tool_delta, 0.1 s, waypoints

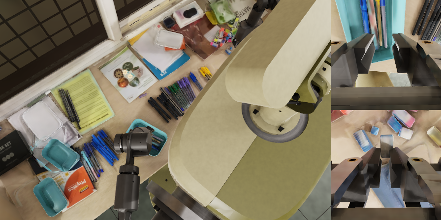R 358 1227 711, -1 100 1, 95 0 30, 9. L -73 1167 250, 19 95 25, 50 -31 81, 23. Base. Camera 1287, 0 95 30, 100 0 0

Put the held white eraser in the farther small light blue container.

R500500500500499499494 L549535456478498511501 B500500500
